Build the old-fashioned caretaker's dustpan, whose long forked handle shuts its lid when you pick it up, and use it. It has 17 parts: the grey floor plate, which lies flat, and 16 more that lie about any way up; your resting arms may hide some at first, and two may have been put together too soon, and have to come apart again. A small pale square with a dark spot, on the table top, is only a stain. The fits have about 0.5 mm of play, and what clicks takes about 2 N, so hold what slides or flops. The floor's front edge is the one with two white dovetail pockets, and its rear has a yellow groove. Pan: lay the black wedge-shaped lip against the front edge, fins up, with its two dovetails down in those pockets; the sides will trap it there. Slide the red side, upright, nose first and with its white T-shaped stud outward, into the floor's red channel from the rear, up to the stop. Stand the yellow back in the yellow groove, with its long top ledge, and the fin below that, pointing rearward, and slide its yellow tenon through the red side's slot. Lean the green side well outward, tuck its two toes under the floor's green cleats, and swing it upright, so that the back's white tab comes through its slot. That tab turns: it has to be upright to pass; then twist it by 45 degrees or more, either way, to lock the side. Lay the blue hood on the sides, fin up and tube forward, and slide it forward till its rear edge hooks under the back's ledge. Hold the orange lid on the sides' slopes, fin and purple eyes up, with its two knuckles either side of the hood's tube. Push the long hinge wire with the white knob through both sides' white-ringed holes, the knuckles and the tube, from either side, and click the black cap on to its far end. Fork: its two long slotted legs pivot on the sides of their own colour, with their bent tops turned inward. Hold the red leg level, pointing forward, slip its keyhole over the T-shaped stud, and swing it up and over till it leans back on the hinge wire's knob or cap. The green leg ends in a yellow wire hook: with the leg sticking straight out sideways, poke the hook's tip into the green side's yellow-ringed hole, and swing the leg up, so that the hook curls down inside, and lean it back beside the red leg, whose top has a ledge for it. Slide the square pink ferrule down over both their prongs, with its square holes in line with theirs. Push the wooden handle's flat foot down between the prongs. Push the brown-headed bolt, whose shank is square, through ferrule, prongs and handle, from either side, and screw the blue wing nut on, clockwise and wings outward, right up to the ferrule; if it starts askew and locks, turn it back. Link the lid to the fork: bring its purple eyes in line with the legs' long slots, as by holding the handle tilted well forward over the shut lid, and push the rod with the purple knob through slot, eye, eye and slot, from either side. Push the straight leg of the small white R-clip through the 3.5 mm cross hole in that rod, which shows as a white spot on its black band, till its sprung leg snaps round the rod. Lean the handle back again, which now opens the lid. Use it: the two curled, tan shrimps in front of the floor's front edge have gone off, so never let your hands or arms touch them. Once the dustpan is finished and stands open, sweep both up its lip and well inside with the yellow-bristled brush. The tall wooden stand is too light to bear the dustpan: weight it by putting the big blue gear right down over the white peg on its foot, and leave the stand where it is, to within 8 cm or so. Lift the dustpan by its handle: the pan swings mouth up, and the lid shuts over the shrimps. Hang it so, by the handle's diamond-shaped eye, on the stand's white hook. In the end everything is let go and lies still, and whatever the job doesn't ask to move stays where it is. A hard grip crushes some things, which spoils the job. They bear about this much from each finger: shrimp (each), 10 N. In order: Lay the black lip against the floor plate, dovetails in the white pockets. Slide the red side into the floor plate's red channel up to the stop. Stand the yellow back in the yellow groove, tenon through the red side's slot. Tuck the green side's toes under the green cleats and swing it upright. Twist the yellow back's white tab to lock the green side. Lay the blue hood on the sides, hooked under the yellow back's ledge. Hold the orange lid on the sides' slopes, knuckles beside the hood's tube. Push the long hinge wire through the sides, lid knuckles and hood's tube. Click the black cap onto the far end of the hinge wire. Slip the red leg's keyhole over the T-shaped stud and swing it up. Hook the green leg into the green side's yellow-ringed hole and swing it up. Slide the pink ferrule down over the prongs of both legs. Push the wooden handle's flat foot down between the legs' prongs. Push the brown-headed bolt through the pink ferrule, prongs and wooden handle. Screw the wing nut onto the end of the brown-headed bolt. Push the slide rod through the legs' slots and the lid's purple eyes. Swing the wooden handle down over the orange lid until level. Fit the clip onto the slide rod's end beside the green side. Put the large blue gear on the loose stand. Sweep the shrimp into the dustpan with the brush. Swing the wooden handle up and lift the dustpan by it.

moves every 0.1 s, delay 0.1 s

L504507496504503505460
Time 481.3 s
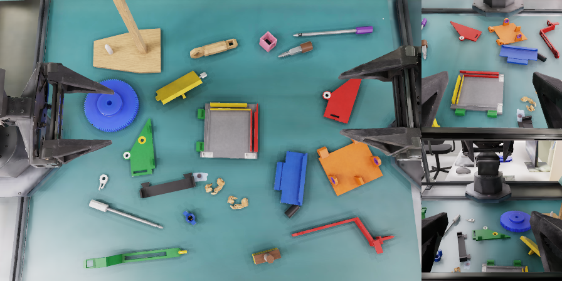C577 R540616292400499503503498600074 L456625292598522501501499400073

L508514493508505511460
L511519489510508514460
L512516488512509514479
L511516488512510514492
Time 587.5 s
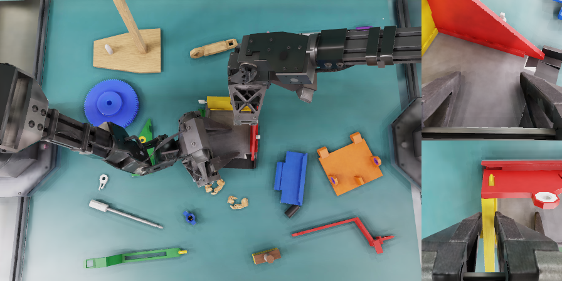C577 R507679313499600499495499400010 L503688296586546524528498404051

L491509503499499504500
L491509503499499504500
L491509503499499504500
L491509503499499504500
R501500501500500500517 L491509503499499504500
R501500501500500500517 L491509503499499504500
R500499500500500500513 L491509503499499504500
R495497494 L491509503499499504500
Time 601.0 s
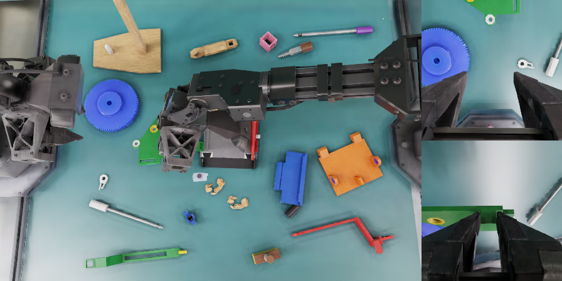C577 R468670286461589475503474403013 L441636292535594495499495400032

R533495499479504490490 L532476491488509490500
R523499498486503492490 L524484494491506493500
R521499498485503493490 L527487497491505491500
R523496496482503493490 L533488498491506488500
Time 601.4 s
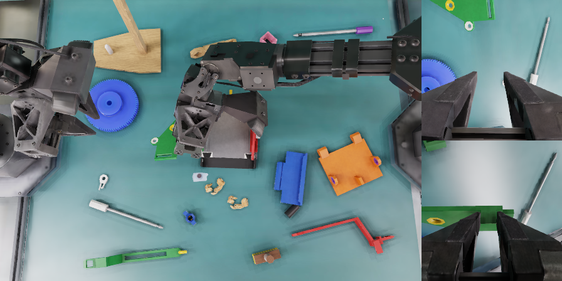C577 R476666287467585458494454412013 L450630290542588480488484402022

R520497496485502494490 L528489499493504490500
R519495499485503495490 L530490503493502489500
R520493497483502496490 L535490505493503487500
R519495497485502496490 L532491507494501488500
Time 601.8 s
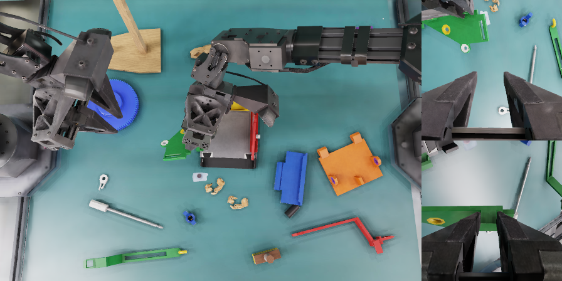C577 R481662286469578445491441420013 L460628290551581471481478404022

R517494498484503496490 L532492511495499487500
R517491497483503497490 L535492515495499485500
R516492496483502497490 L534493517496498486500
R516490498483503497490 L533497521497495487500
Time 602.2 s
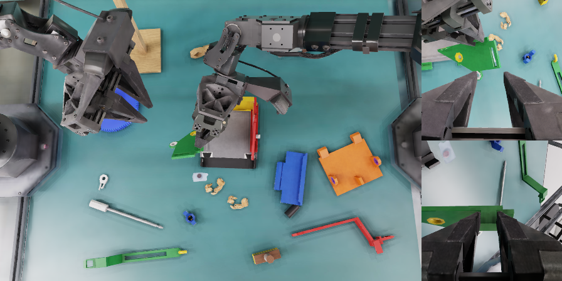C577 R487656287468566432488426433013 L473627296564570467478476406022

R515489499482503498490 L532501522498494488500
R514489499483503499490 L531504524498494488500
R514485501480504500490 L529511523499493490500
R516481502477505501490 L527518521500492492500
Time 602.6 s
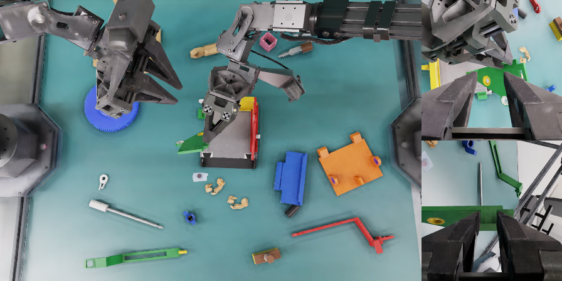C577 R490650287466555423487417446014 L483629303573561470480478405022

R512488501483504500490 L516514512500495496500
R511488504483504501490 L505507504499497498500
R511483505480504503490
R513478508477506505490 L498500498
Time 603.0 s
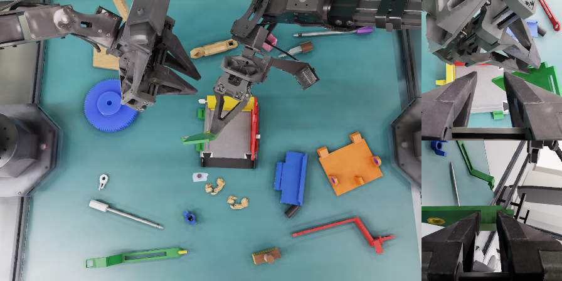C577 R494642290460534415490406467014 L488633307578557475485479403022

R513477514476508505490 L498499498
R513477517477508506490 L498499498
R512479518478508507490 L498499498
R508489512484506505490 L498499498
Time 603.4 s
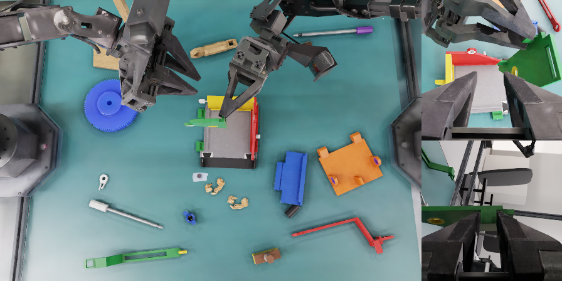C577 R498633295451512414497401487014 L488633307578557475485479403022

R508494512486506504490 L499498499
R508495512486506504490 L500497500
R509495513486506505490
R506499511489505502490
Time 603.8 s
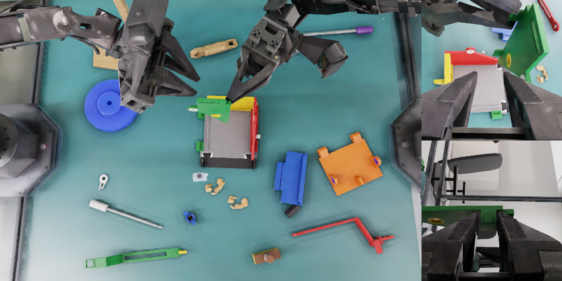C577 R501628301444494417507400502014 L488633307578557475485478404022

R505504509491504502490
R505507508491504502490
R506509508491504501490
R505511510491504500490
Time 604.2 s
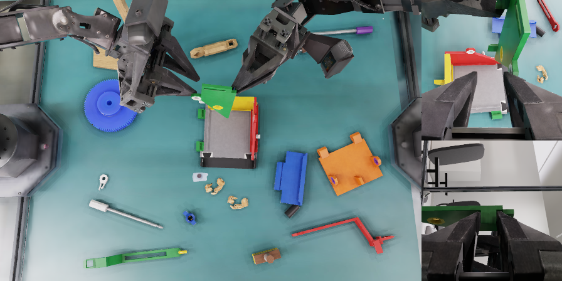C577 R503626303442487419512401507014 L488633307578557475485479404021

R504513511491505500490
R504514512491505500490
R503514513491505500490 L500500498
R501514512492504498490 L500500498
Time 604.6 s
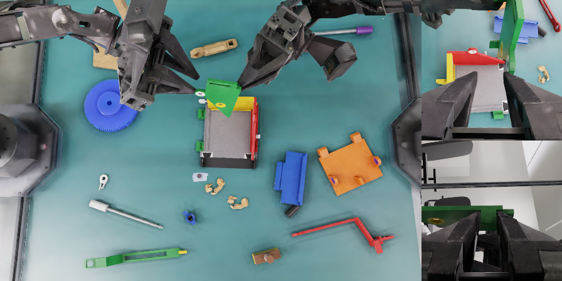C577 R505626304441481422516402511014 L488633308578557475485479403021

R500513510494504497490 L500500498
R500513510495503497490 L500500498
R500513510495504497490 L500500498
R499513510495503497490 L500500498
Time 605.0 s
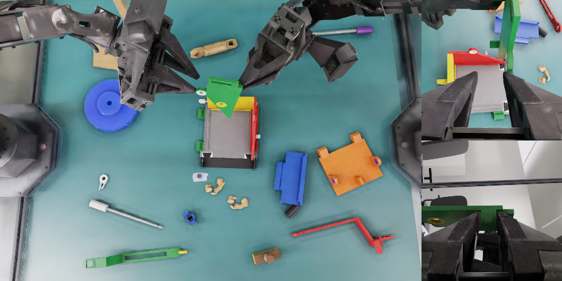C577 R505626305441480422517402513014 L488633308579557476485479403021

R499513510495503497490 L500500498
R499511509496503497490 L500500498
R500507507497503498490 L500500498
R500504505 L500500498
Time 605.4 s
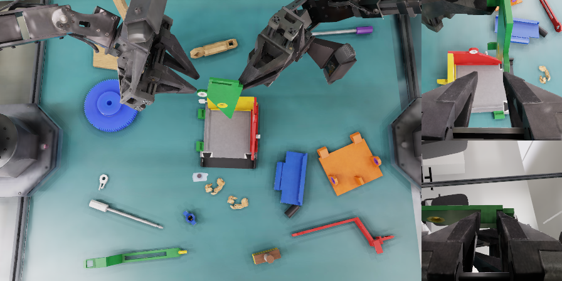C577 R505629307438478425515402516014 L488633307578557475485479403021

R500501496
R500501492 L500501503
R500501492 L500501503
R500500493 L500501503
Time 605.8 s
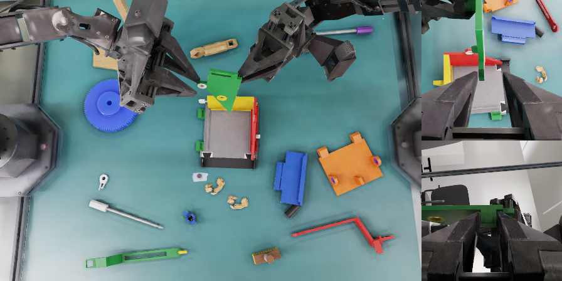C577 R505630309436478427515403516014 L488633307578557475484479404021

R500499494 L500501502
R500499496 L500501502
R500499498
L500501502
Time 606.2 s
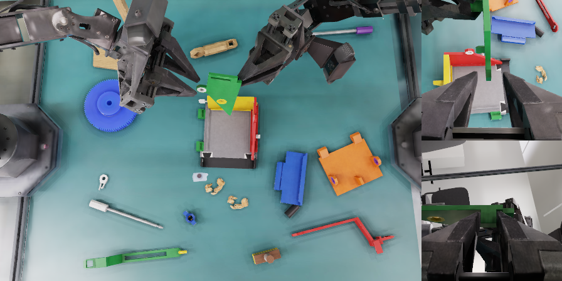C577 R505630308437478426515403517014 L488633307578557475484479404021

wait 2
L506505499500498501500
L512510497500496501500
L512508496501497501500
L512508493
